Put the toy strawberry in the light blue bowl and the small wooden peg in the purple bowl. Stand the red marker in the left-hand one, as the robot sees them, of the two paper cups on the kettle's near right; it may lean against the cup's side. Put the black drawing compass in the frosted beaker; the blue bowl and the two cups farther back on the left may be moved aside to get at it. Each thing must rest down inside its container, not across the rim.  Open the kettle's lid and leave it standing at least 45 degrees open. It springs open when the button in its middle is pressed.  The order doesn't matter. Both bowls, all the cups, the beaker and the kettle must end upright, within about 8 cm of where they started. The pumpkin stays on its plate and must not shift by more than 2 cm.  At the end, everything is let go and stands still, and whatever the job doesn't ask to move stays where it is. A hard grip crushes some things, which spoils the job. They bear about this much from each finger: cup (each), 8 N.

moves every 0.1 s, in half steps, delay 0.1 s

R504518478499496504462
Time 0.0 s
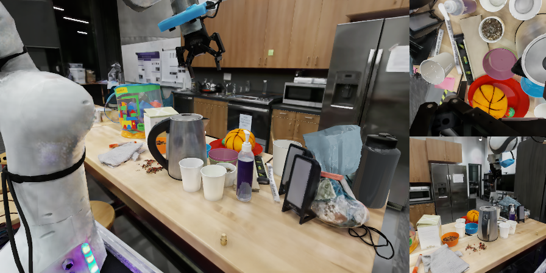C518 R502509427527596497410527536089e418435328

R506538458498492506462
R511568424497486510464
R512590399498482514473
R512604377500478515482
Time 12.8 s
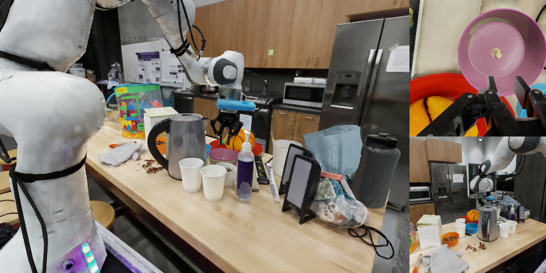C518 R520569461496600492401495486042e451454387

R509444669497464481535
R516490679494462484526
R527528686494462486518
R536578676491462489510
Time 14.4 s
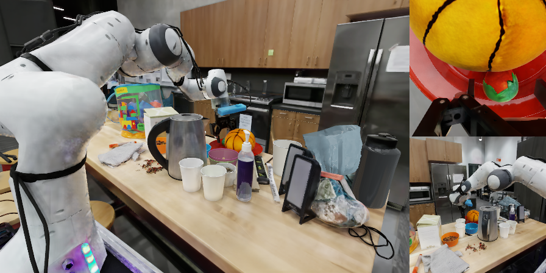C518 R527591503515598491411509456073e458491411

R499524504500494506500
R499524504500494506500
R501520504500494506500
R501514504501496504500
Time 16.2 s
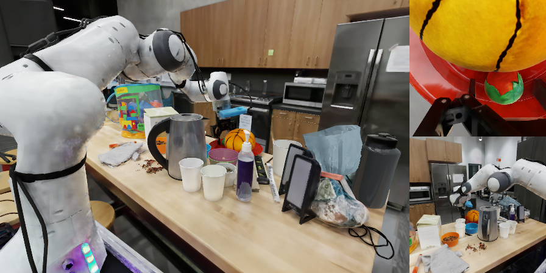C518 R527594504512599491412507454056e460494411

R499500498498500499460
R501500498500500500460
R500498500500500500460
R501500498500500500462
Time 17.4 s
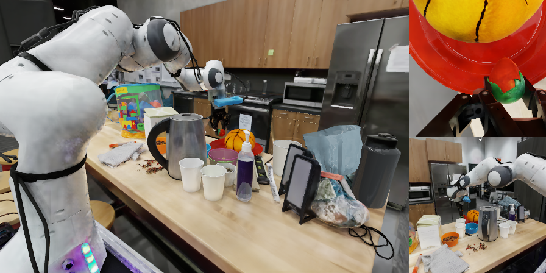C518 R518575503507599490412502452038e455481407

R419416361495498526490
R396458346496498528490
R378490343496496528490
R371534366497496524490
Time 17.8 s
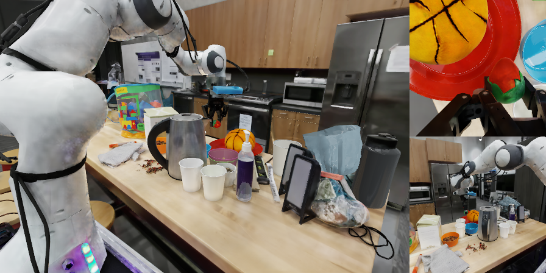C518 R507568484493599486413487452038e452465398

R377564391500494521490
R408588428503496513490
R441600459504496507490
R472592482
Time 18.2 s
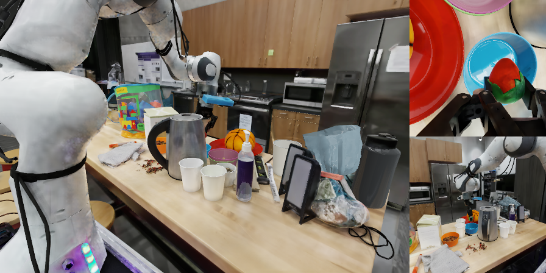C518 R493579473485598484416479451038e449458393

R490582497507500498490
R502566509507500498490
R506554514507500498490e519522514
R508534517505500497490
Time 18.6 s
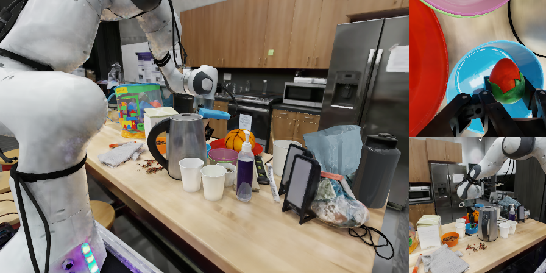C518 R491590470484597484416478450038e450460395

R510518517505500497490
R512508516505500497490
R512504518505500495490
R512504518505500495490
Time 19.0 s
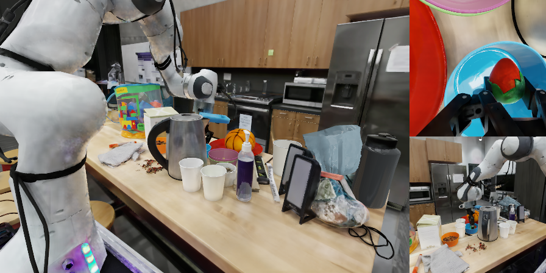C518 R491591470484597484416478451038e450461395

R512504518505500495490
R511504511
R509504507
R507504504
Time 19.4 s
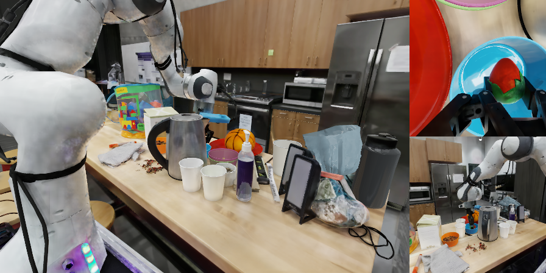C518 R492591472485598487416481450038e451461395

R503502503
hold
hold
hold
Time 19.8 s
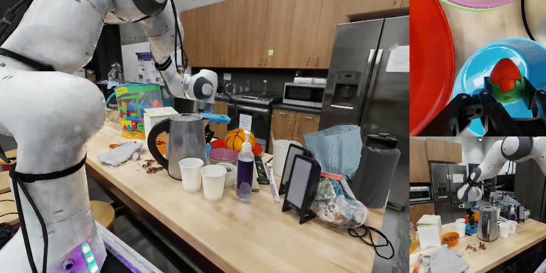C518 R492592472486598487416481449038e451461395

hold
hold
hold
hold
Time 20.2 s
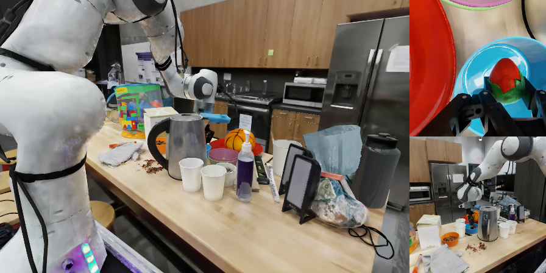C518 R492592472486598487415481450038e451461395

hold
hold
R499498498500500500518
R499498498500500500518
R499498498500500500518
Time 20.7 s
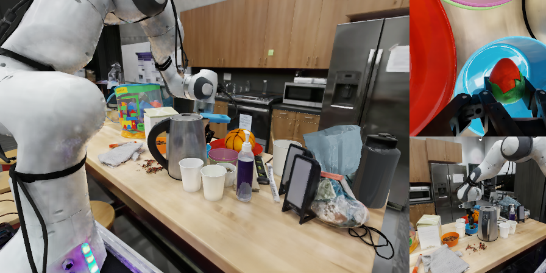C518 R492592472486598487415481450048e451461395

R499498498500500500512
hold
hold
hold
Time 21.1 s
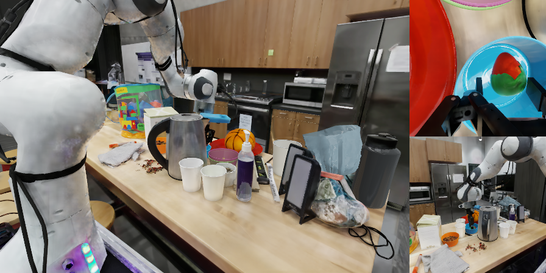C518 R492592472486598487415481450056e451461395

hold
hold
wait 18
R499470502
R499440502
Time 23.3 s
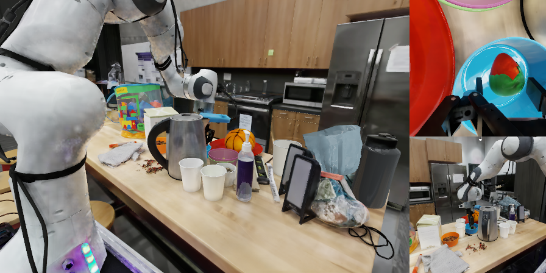C518 R492591472486598487415481450056e451460394

R498412501498512499500
R496394501497526497500
R493402502497544495465
R489418503496556493465
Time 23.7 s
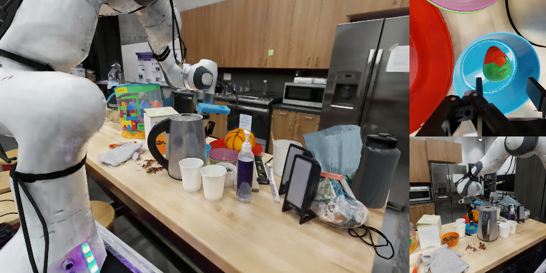C518 R492578473486598489410483460054e449455391

R484440504496566493467
R480454505493570494476
R475462508495572495486
R472464511495572496495
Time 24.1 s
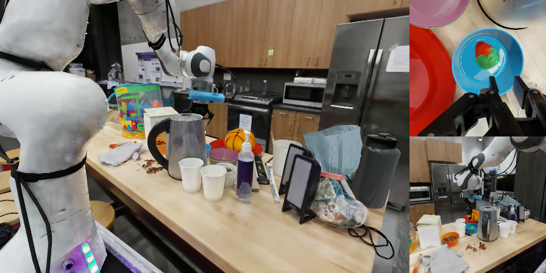C518 R490568475488599491401488497020e445451386

R467464514497572497500
R465466515497574497500
R462470518497574497500
R461474520499574498500
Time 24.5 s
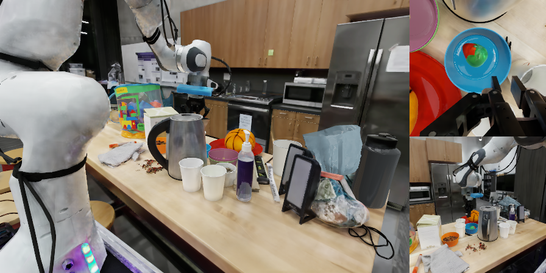C518 R486564477489599493405491530021e442449384

R460480524499574498500
R462486525499574496500
R463494527499574496500
R463500529499574496500
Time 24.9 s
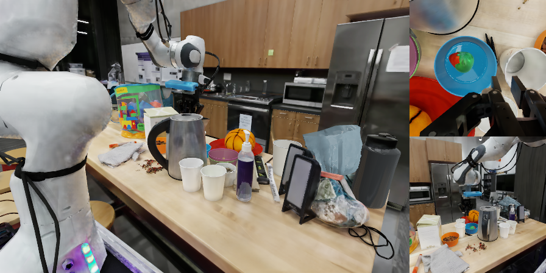C518 R481561479489599495422495563021e439448383

R465508530499574496500
R467514528500574494500
R470520527500574494500
R472524527500574494500
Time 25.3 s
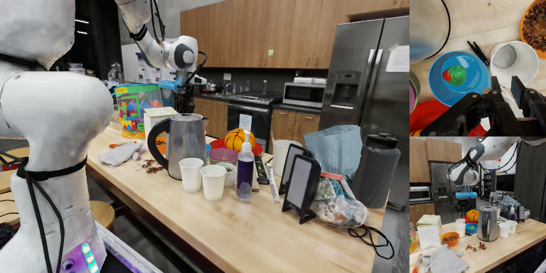C518 R475562483492600498455499589021e436447384

R476532526500572494500
R480538526500570494500
R487554525500562494500
R491570524500554494500
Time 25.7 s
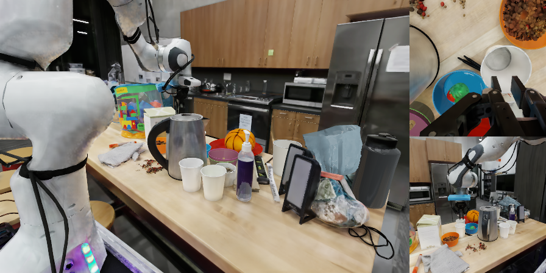C518 R471565484494600499485500599021e434448385

R496586522499536496500
R501596519501520498500e506538552
R503588518501510498500e510538546
R503574518
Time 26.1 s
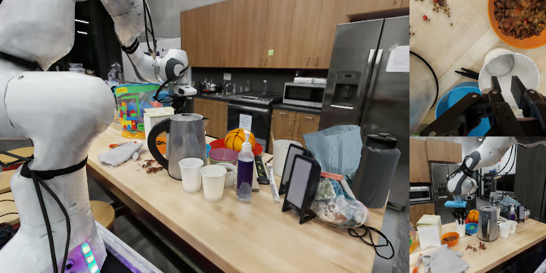C518 R470576485497600499499501600021e433451389

R503550518
R501532517
R501520519
R499514518
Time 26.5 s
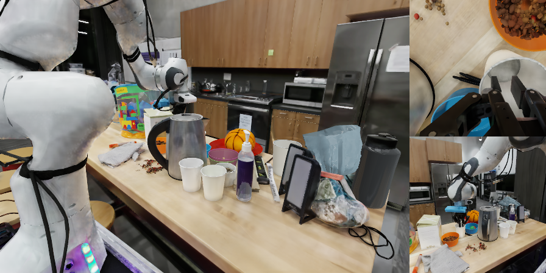C518 R471581485498600498500502600021e434453392

R499514518
R499514518
R499514518
R500512515
R503510513
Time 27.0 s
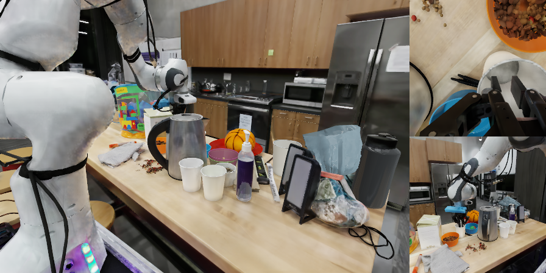C518 R470582485497600499501501600021e434454392

R503506511
R502502509
R501498504
hold
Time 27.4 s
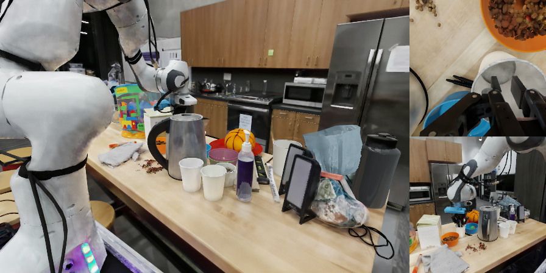C518 R471583487497600500501500600021e435455393

hold
R499498496
R499498496
R499498496
R499498496
R499498496
R499498496
R499498496
R499498496
R499498496
R499498496
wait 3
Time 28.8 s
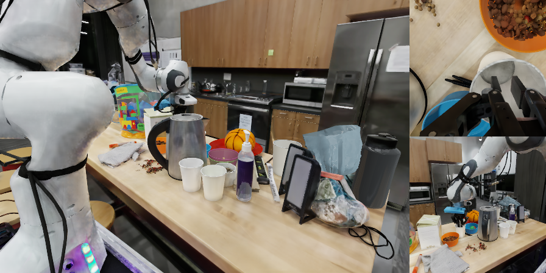C518 R471583487497600499500501600021e435455394

R501498498500500500522
R501498498500500500522
R501498498500500500519
R501498498500500500510
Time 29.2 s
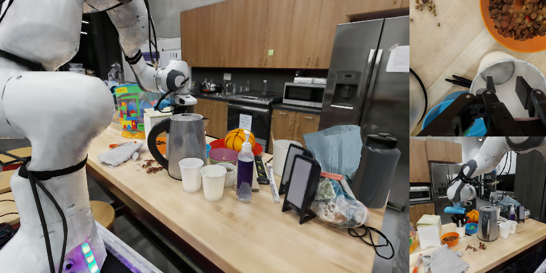C518 R471583487497600499500501600040e435455394

hold
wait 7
R501500513
R501500527
R502500546
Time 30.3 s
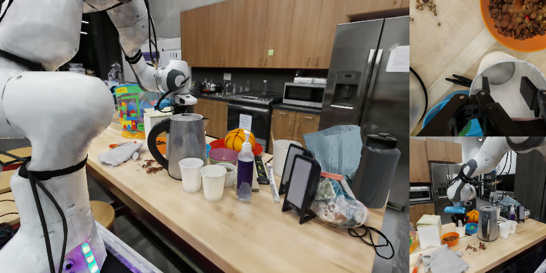C518 R471582487496600499500501600042e435455394

R504502561
R505508557
R507516558
R507520556
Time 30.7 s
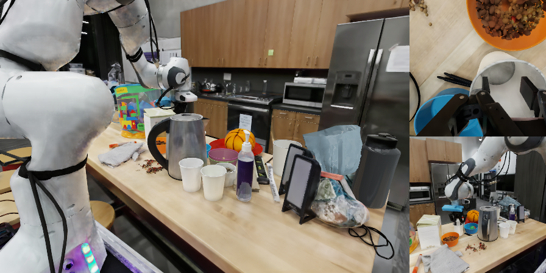C518 R471580493496600500499500600042e435457396

R508520554
R507520550
R507520541
R506518539
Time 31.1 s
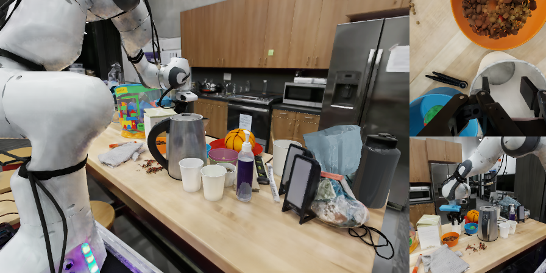C518 R471580496496600500499500600042e435459398

R506518537
R506518539
R505518541
R505518535
